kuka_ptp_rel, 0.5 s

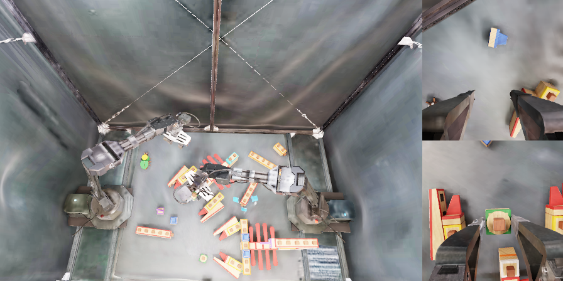R joints -11 31 -16 20 62 -60, 45 76 93, -25 26 -93, 75 66 -2, 30. L joints 45 15 4 0 70 -20, 290 176 108, 0 0 -100, -44 -90 0, 46. Camera -220 17 1235, 43 -1 -90, 2 -100 2

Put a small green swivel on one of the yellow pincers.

R: PTP_REL {A1 -2.92, A2 -9.70, A3 14.07, A4 2.33, A5 -2.24, A6 -7.04}
R: GRIP(0.0)
L: GRIP(47.7)
